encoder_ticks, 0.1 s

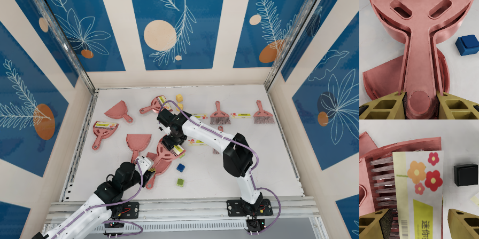R joints 50 119 106 -65 -3 9, 285 42 108, 9 18 -98, 66 -75 -8, 52. L joints -38 27 8 -15 5 4, 176 148 72, 59 -58 -56, -69 -72 1, 23. Camera -140 6 974, 55 0 -84, -2 -100 -1
2616,3403,3258,1303,2019,2154,52,1619,2350,2139,1873,2110,2091,23

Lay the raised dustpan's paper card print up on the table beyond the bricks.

2617,3404,3257,1301,2021,2154,48,1620,2346,2138,1871,2109,2097,0
